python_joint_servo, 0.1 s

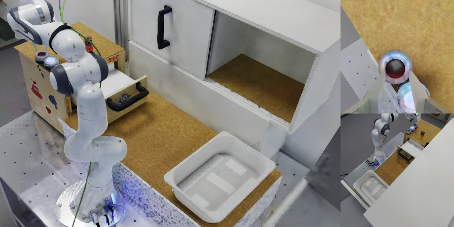R joints 43 4 34 -88 -5 100 63, 589 -153 303, 15 -9 -99, -49 -87 0, 40. Camera -920 620 1294, 49 -58 -65, -73 -68 5
arm.servo_j([0.757, 0.074, 0.598, -1.543, -0.085, 1.747, 1.106])
arm.gripper.move(0.040)

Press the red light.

arm.servo_j([0.752, 0.062, 0.594, -1.584, -0.072, 1.783, 1.100])
arm.gripper.move(0.024)
